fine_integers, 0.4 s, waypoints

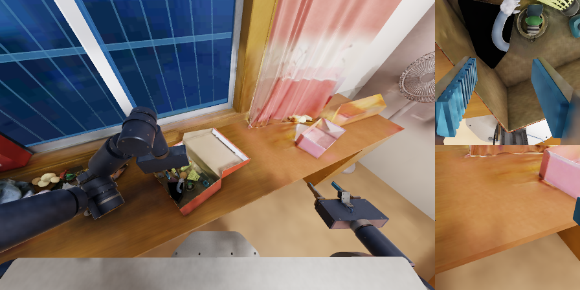R 379 -427 192, 93 1 -38, 2 -100 3, 91. L 426 178 183, -1 -2 -100, 22 -97 1, 37. Base. Camera 152 -3 716, 64 -1 -77, 0 -100 1
37938,-42661,19236,25976,486,17495,9144,42612,17843,18307,31072,3495,-175,3745,0,0,0

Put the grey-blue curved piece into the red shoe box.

37931,-42676,19235,25976,483,17490,9143,42497,18122,19322,31158,3586,36,3699,-40,17,-5
